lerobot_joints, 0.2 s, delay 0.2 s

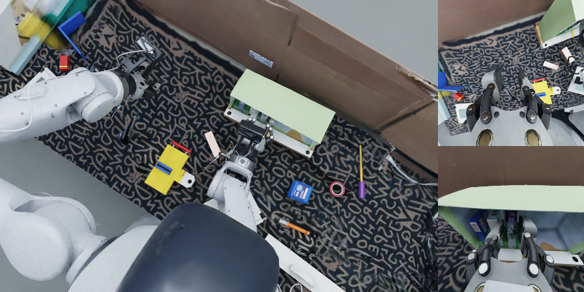R joints -73 -97 45 -63 -78 37 -19, 502 57 123, 99 11 0, 11 -99 0, 28. L joints 146 -6 -134 -125 9 15 -34, 399 347 217, 60 -16 -79, -26 -96 0, 28. Camera 185 14 1272, 14 9 -99, 53 -85 0
{"right_j1.pos": -72.7, "right_j2.pos": -97.2, "right_j3.pos": 44.6, "right_j4.pos": -63.5, "right_j5.pos": -77.5, "right_j6.pos": 37.2, "right_j7.pos": -19.5, "right_grip.pos": 23, "left_j1.pos": 145.7, "left_j2.pos": -5.8, "left_j3.pos": -133.7, "left_j4.pos": -124.8, "left_j5.pos": 8.9, "left_j6.pos": 15.0, "left_j7.pos": -34.4, "left_grip.pos": 24}

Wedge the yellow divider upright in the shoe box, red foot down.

{"right_j1.pos": -74.7, "right_j2.pos": -96.2, "right_j3.pos": 43.9, "right_j4.pos": -65.9, "right_j5.pos": -78.1, "right_j6.pos": 38.0, "right_j7.pos": -19.3, "right_grip.pos": 23, "left_j1.pos": 145.7, "left_j2.pos": -5.8, "left_j3.pos": -133.7, "left_j4.pos": -124.8, "left_j5.pos": 8.9, "left_j6.pos": 15.0, "left_j7.pos": -34.4, "left_grip.pos": 24}
